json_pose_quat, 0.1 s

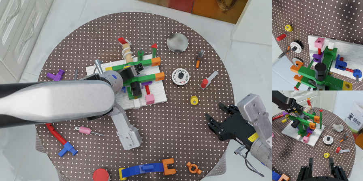R 375 -188 187, 63 56 -54, 66 -75 0, 37. L 487 38 150, 54 -23 -81, -25 88 -41, 22. Camera 123 -6 1075, 32 2 -95, 6 -100 0
{"right": {"position": [0.375, -0.188, 0.187], "rotation": [0.170, -0.823, -0.310, -0.446], "gripper": 0.037}, "left": {"position": [0.487, 0.038, 0.150], "rotation": [0.256, -0.180, 0.935, -0.170], "gripper": 0.022}}

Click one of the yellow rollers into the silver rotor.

{"right": {"gripper": 0.038}, "left": {"position": [0.487, 0.037, 0.145], "rotation": [0.255, -0.179, 0.935, -0.169], "gripper": 0.000}}
